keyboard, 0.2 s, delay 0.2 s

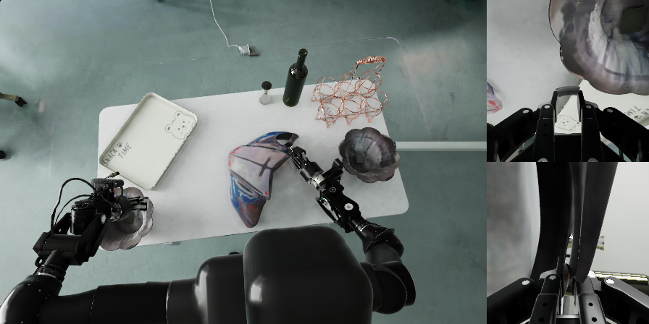R 164 1100 420, -53 20 82, -8 -98 18, 10. L -355 1009 193, 21 91 35, -98 17 13, 27. Camera 1166, -1 95 31, 100 1 0

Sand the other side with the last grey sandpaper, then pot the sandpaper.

R> x10 L> a23 f3 s12 i1 q3 j3 x27
